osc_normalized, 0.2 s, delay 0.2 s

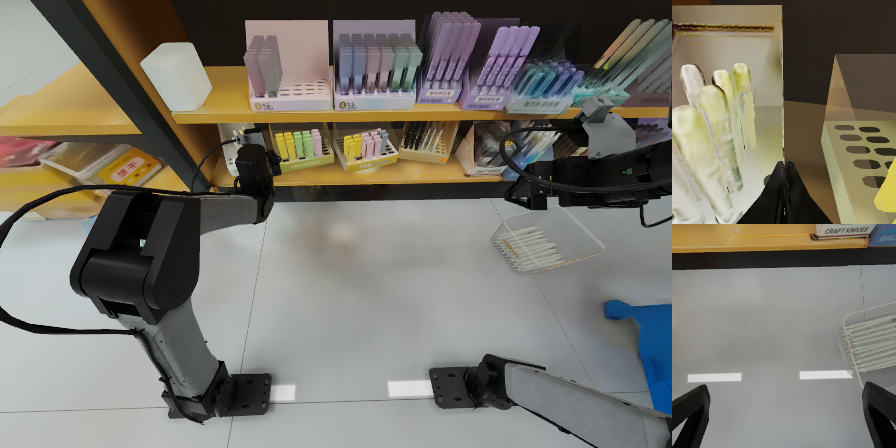R 281 -319 196, 50 -1 -86, 0 -100 1, 98. L 578 246 56, 96 24 -13, 25 -97 1, 2. Camera 51 35 468, 55 -2 -84, -3 -100 0

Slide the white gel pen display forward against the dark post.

[0.000, 0.000, 0.000, 0.000, 0.000, 0.000, -1.00, -0.066, 0.098, 0.005, -0.002, 0.004, -0.127, 1.00]
